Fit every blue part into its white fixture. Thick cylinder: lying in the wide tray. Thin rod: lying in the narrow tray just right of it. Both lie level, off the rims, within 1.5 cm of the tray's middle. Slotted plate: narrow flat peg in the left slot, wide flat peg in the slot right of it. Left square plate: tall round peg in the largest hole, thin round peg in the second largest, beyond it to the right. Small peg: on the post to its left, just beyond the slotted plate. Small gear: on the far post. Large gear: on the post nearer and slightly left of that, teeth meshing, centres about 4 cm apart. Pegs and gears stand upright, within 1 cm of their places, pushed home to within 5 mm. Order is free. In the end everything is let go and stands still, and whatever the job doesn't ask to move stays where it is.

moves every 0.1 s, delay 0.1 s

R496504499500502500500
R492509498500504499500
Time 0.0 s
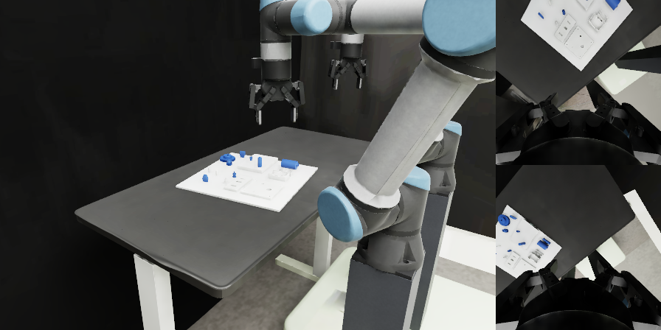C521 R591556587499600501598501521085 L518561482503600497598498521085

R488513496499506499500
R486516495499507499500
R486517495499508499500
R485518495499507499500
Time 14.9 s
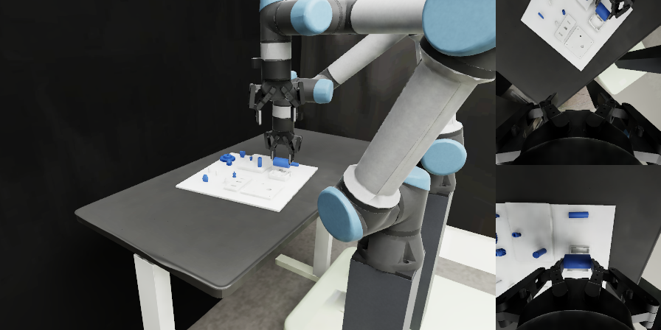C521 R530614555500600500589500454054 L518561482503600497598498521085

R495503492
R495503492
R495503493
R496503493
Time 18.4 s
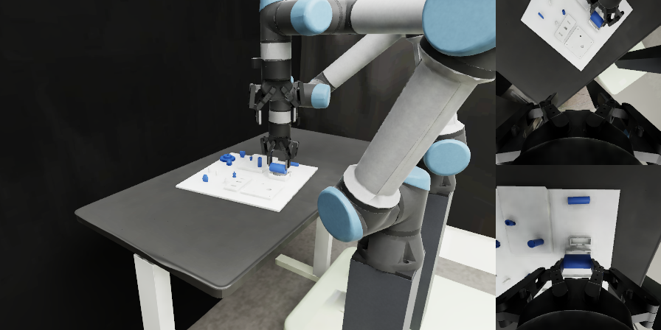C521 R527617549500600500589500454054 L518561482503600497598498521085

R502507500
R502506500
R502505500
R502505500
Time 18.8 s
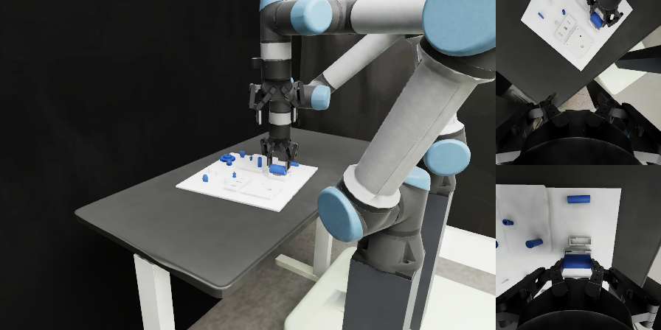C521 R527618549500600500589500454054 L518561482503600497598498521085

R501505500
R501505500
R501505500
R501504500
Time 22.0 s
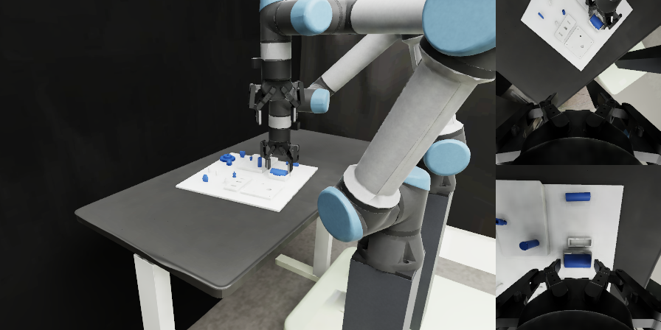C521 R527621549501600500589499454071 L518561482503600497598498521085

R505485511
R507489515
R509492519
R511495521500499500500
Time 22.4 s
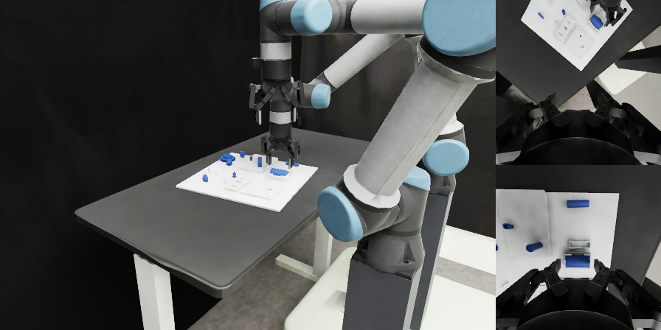C521 R528617551501600500589499454071 L518561482503600497598498521085

R512496522
R513497523
R510498518
R510499518
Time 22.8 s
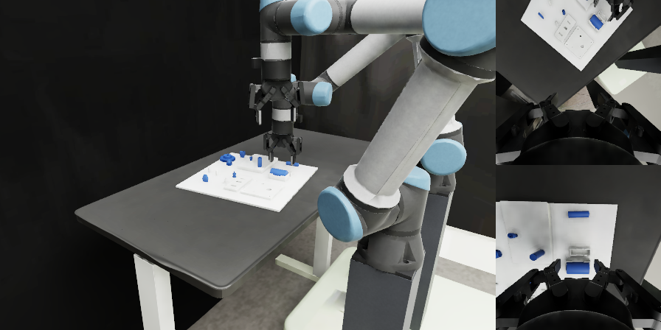C521 R531616557501600500589499455071 L518561482503600497598498521085

R511500518500499500500
R511500520
R512501522
R512501523
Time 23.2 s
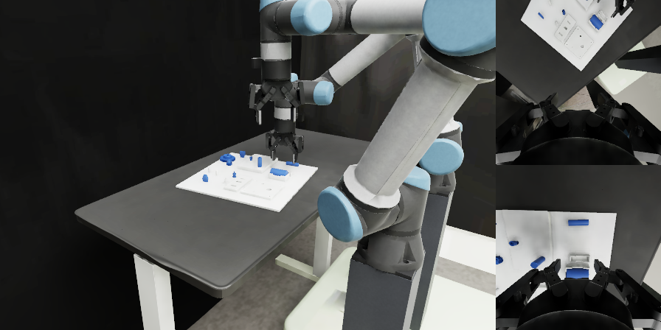C521 R533616560501600500589499455071 L518561482503600497598498521085

R512501523
R511501521500499501500
R511502520
R511502520
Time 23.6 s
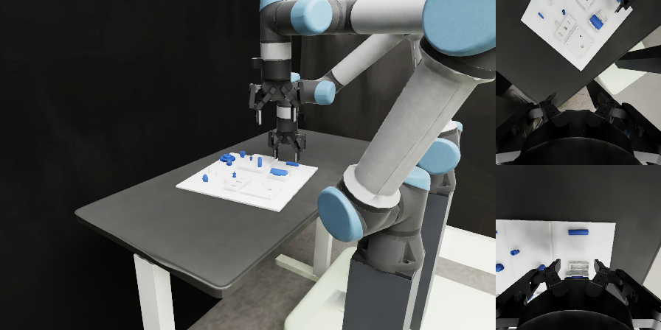C521 R536617566501600499590499456071 L518561482503600497598498521085

R511503519
R510503519
R509503517
R508502516500499500500
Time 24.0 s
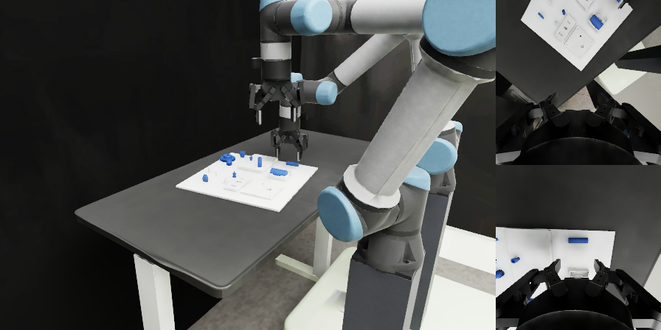C521 R538618570500600499590499456071 L518561482503600497598498521085

R508502514
R507502513
R507502512
R505501510
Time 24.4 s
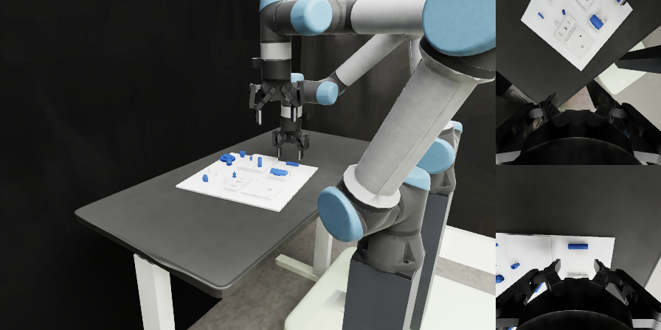C521 R540618573501600499590499457071 L518561482503600497598498521085

R505502509
R504503508
R504503507
R504504507
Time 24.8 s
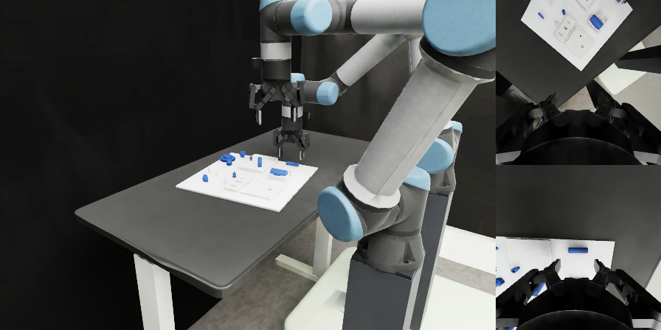C521 R541619575500600499590499457071 L518561482503600497598498521085

R504504506
R504504506500499500500
R504504505
R504504505
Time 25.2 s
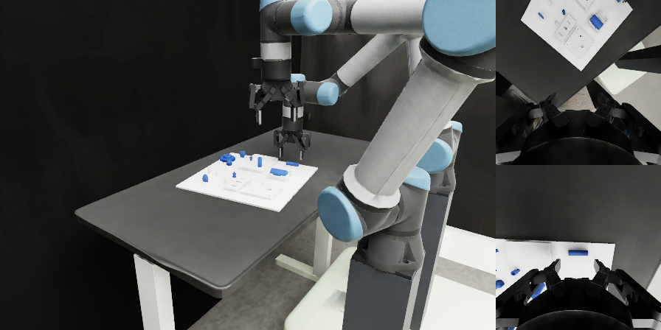C521 R541619577500600499590500457071 L518561482503600497598498521085

R503504505
R503504504
R503504504
R503504504
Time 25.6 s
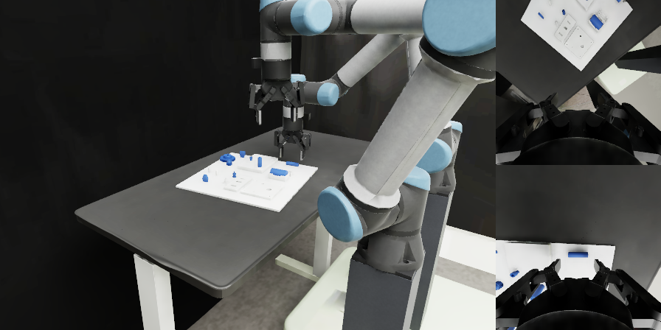C521 R542620578500600499591500458071 L518561482503600497598498521085

R503504504
R503504504
R503504504
R503504504
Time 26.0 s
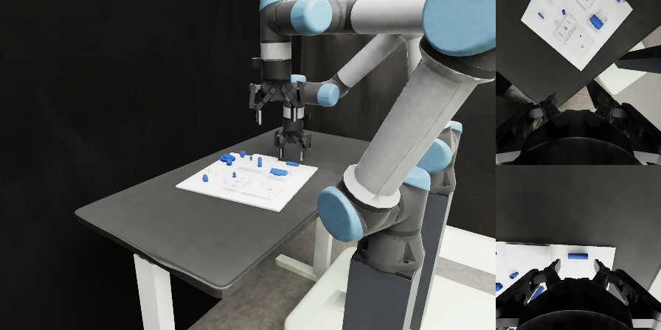C521 R542620578500600499591500458071 L518561482503600497598498521085

R503504504
R503503504
R503503503
R502502502
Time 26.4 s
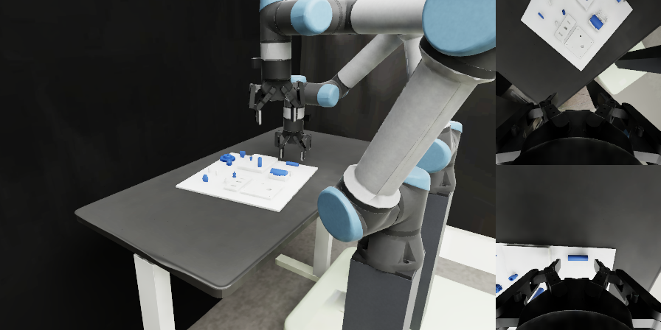C521 R543621579500600499591500458071 L518561482503600497598498521085

R502502502
R502502501
R502502501
R501502501
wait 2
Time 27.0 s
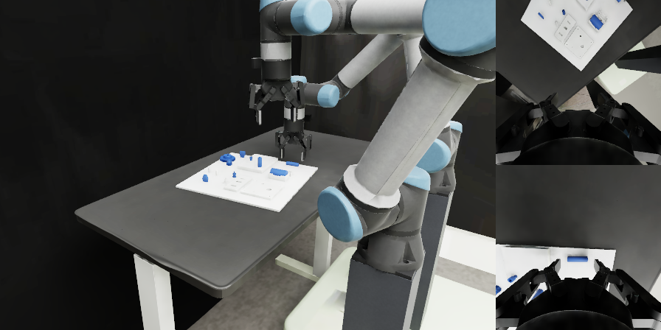C521 R543622579500600499591499458071 L518561482503600497598498521085

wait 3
R500500500
R500501500
R500502500
R500503499
R501504499
R501504499
R501504499
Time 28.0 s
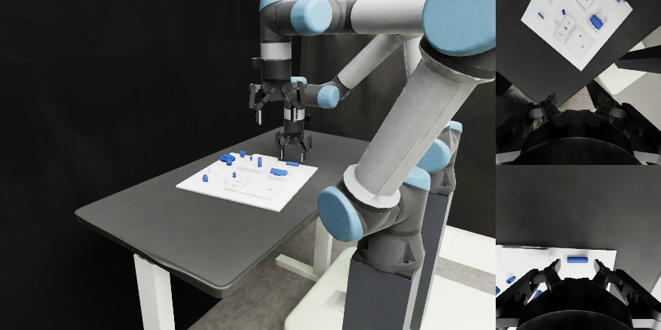C521 R543622579500600499591499458071 L518561482503600497598498521085

R500504500
R500504500
R500504500
R500504500
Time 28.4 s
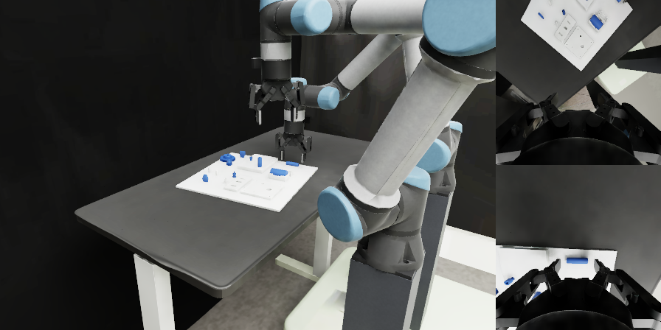C521 R543623579500600499591499458071 L518561482503600497598498521085

R500504500
R500503500
R500502500
hold
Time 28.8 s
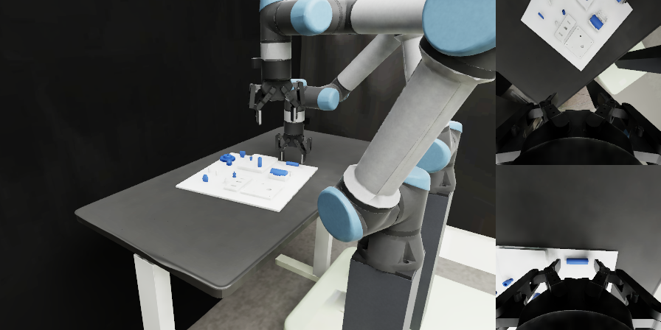C521 R543624579500600499591499458071 L518561482503600497598498521085

hold
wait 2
R500500500500501500460
R500500500500501500460
R500500500500501500460
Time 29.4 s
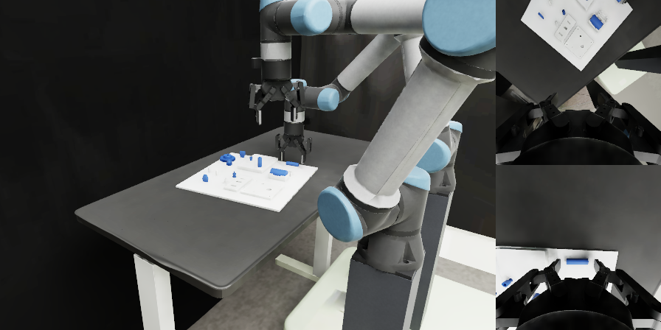C521 R543624579500600499591499458071 L518561482503600497598498521085

hold
R500500500500500500460
R500500500500500500460
R501498499500500500460
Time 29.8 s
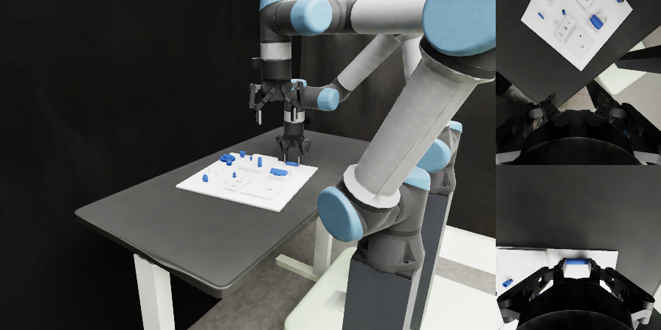C521 R543624579500600499590500457045 L518561482503600497598498521085

R501498499500500500460
R501498499
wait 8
R498495497
R497490494
R495485492
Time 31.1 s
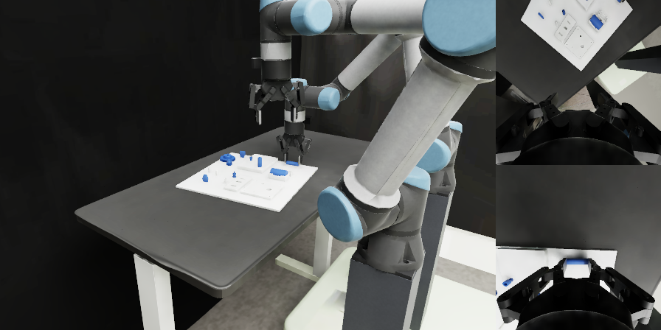C521 R543624579500600499590499457045 L518561482503600497598498521085

R495486492
R493487489501501500490
R492490486
R490492483
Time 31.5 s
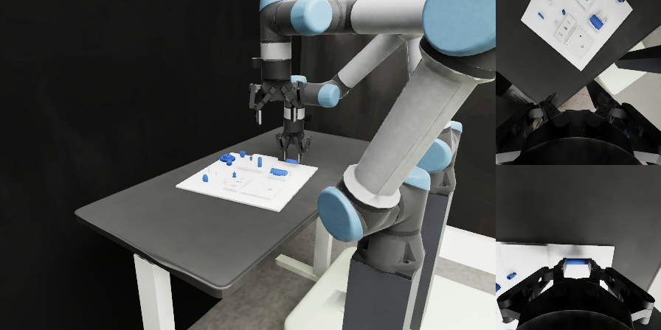C521 R542620576501600500590499457045 L518561482503600497598498521085

R489493480
R489493479
R490494481
R490496482500501501490
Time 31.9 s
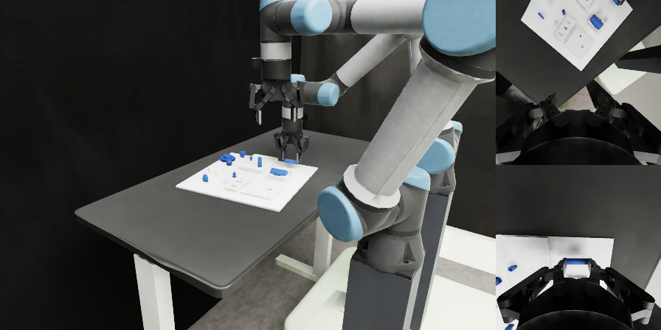C521 R540619572501600500590499456045 L518561482503600497598498521085

R490497482
R490498483
R491499483
R491499484
